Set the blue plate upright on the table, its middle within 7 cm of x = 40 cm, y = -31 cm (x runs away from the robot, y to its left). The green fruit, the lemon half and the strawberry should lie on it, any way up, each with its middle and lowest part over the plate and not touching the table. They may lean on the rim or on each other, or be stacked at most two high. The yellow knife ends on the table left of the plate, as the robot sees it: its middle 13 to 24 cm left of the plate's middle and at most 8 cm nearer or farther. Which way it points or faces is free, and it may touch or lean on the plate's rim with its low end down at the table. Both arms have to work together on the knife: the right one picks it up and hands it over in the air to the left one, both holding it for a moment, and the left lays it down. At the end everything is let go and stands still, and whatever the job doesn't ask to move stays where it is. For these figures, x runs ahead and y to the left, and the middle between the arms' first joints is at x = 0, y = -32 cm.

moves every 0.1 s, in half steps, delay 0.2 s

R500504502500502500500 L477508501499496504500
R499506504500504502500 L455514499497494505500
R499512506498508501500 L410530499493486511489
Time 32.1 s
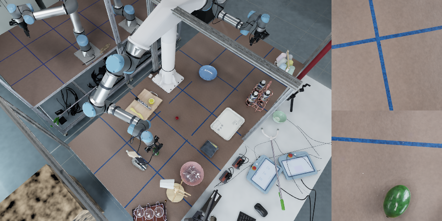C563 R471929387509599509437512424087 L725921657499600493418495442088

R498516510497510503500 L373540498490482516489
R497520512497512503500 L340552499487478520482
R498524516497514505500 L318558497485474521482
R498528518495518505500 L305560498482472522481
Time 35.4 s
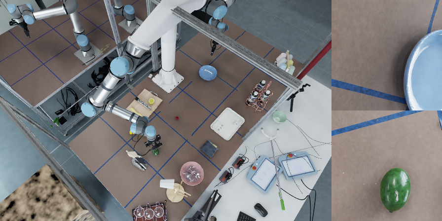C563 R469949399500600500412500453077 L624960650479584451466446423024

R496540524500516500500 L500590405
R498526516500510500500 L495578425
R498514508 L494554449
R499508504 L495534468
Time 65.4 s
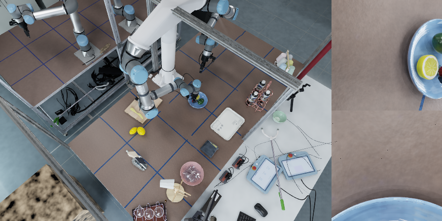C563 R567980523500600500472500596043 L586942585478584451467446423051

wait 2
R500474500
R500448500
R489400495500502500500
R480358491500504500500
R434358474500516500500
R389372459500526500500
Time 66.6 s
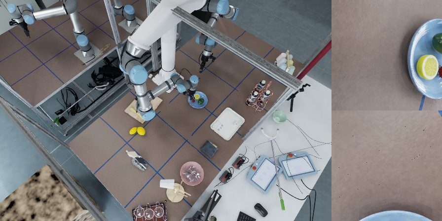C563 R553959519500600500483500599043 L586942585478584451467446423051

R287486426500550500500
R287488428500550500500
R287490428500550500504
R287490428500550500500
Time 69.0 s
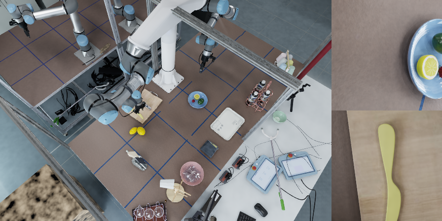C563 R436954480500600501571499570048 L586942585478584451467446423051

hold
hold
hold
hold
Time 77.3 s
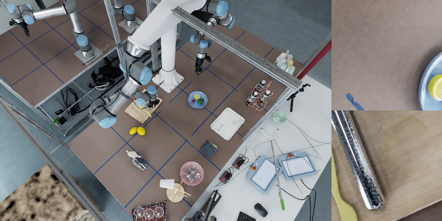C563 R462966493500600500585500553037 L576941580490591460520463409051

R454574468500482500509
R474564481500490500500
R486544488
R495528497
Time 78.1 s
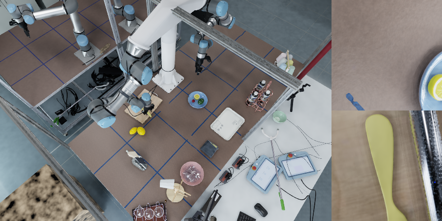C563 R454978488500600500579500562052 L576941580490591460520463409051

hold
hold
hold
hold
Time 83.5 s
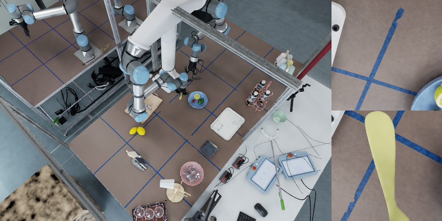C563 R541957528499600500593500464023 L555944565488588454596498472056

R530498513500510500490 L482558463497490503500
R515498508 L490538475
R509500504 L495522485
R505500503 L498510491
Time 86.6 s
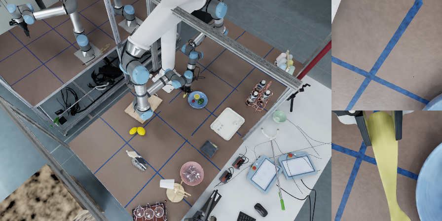C563 R546957531499600500591500458000 L553957558488587452597501477026

R500508500500500500531
R500518500500500500515
R500520500
R500520498
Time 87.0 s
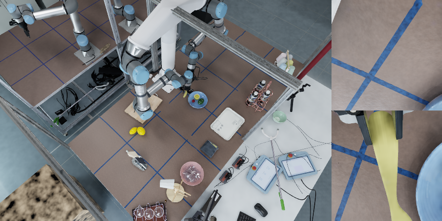C563 R546957531500600500591500458041 L553958558488587452597501477026

R500514498500500500486
R500510498500500500486
R500506498500500500460
R500504498500500500460
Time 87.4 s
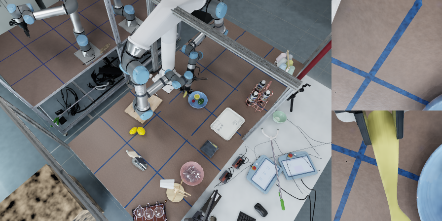C563 R546959531500600500591500458042 L553958558488587452597501477026

R500504498500500500467
R500502500500500500472
R500502500500500500476
R500500500500500500476
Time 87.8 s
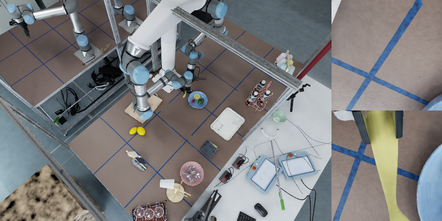C563 R546959531500600500591500458024 L553958558488587452597501477026

R500500500500500500476
hold
L498500500500500500514
L498502500500500500513
L498502500500500500513
L498504500500500500513
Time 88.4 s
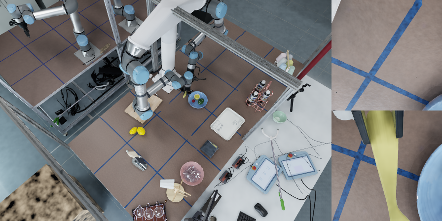C563 R546959531500600500591500458024 L553958558488587452597500477026

L498506500500500500512
L500508500
L502508500500500500461
L502506500500500500461
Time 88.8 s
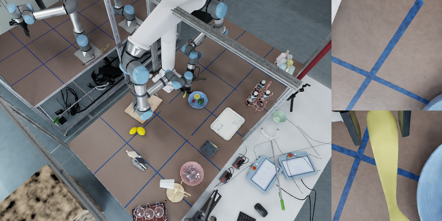C563 R546959531500600500591500458024 L552958558488587452597501477039

L502504500500500500462
L502504500
L501504502500500500472
L501504502500500500475
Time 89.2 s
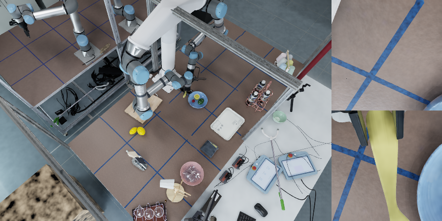C563 R546959531499600500591501458024 L552958558488587451597501477026

L501502502500500500475
L501502502502500500475
hold
hold
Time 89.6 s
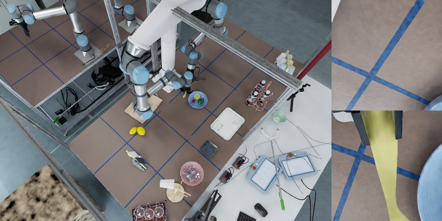C563 R546959531500600500591500458024 L552958558488586451597501477026

R500498500500500500524
R500498500500500500524
R499476498500500500528
R499454498500500500528
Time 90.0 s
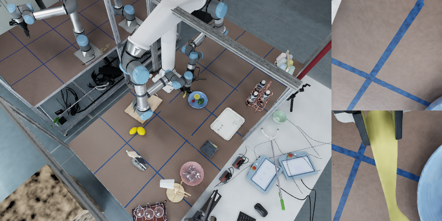C563 R546959531500600500591500458024 L553958558487587452597501477026

R478426472500500500530
R459406447500500500513
R430410413500500500508 L516498502498490500490
R405422383498500500506 L532498506500480498490
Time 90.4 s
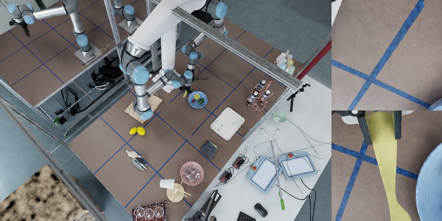C563 R545953530500600500591500458052 L553959558488587452597501477026

R396438374498500500505 L562500515502460499490
R396450374 L587502525504442499490
R412464395 L609504532504428499490
R428472413 L623504536506418499490
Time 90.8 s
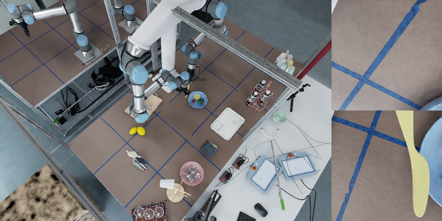C563 R534944516500600500591500458058 L558959559493587452599501487026

R452482441 L632504540506412501490
R472490464 L637504539506410501490
R484494480 L641508540506408501490
R492498490 L640512542506408501490
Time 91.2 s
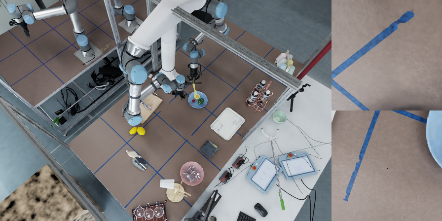C563 R526941507500600500591499458059 L574960564511589456597501526026

R495498495 L630530540506414501490
R497500497 L623546538504420501490
L598570530504436501490
L578592525502450500490
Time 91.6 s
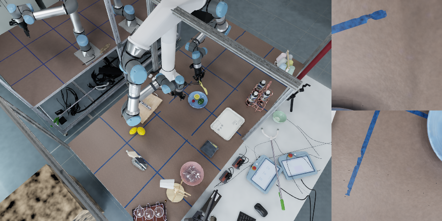C563 R525940506500600500591499458059 L590963569525590465581500559026

L552600517502466500490
L533604510500478500490
L517586506500488500490
L508570502
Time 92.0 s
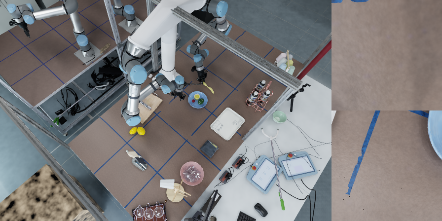C563 R525940506500600500591500458059 L598974571531590470570500572026

L504548501
L500532500
L498518500500500502521
L498510500500500502521
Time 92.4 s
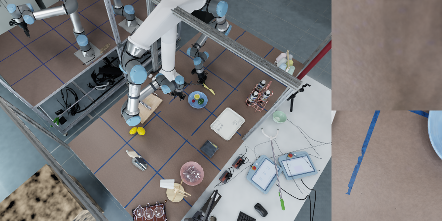C563 R525940506500600500591500458059 L599981571531590471568500573026

L498506500500500502521
L498502500500500500521
L498502500500500500519
hold
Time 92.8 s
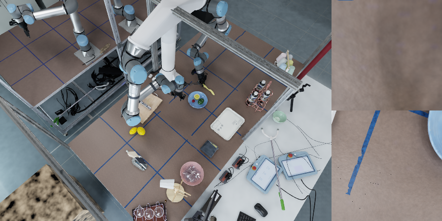C563 R525940506500600500591500458059 L598982571531591471568500573045

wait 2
L500476500
L500454500
L498408510500500500505
L495372521500500500505
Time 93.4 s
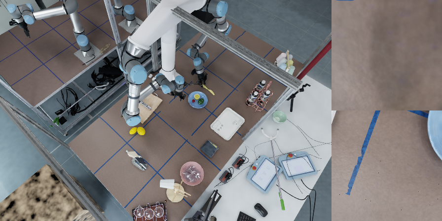C563 R525940506500600500591500458059 L598980571531591471568500573046

L494354534500500500512
L492350541500500500512
L490372541500500500511
L491394537500500500509
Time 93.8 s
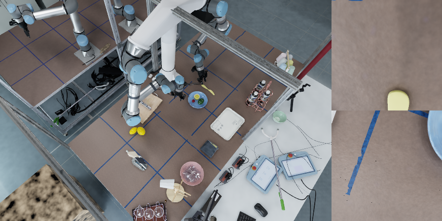C563 R525940506500600500591500458059 L597966574531590471568500573052

L494428525500500500506
L498454516
L500476510
L501488506
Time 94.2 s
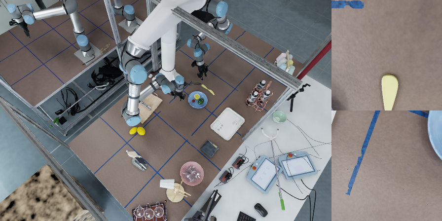C563 R525940506500600500591500458059 L596955577531590471568500573060

L501494504
L500496502
hold
hold
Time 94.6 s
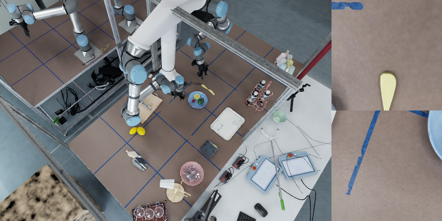C563 R525940506500600500591500458059 L596953578531590471568500573061

hold
hold
hold
hold
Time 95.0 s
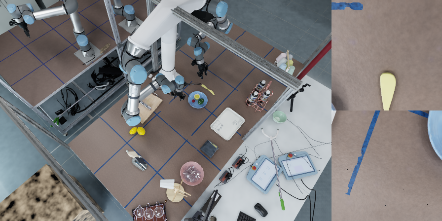C563 R525940506500600500591500458059 L596953578531590471568500573061

hold
hold
hold
hold
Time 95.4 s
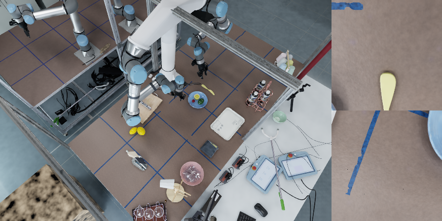C563 R525940506500600500591500458059 L596953578531590471568500573061

hold
hold
hold
hold
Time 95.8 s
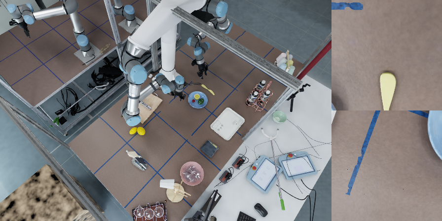C563 R525940506500600500591500458059 L596953578531590471568500573061

hold
hold
hold
hold
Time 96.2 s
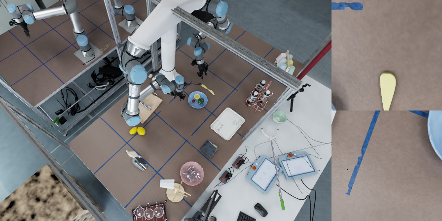C563 R525940506500600500591500458059 L596953578531590471568500573061

done
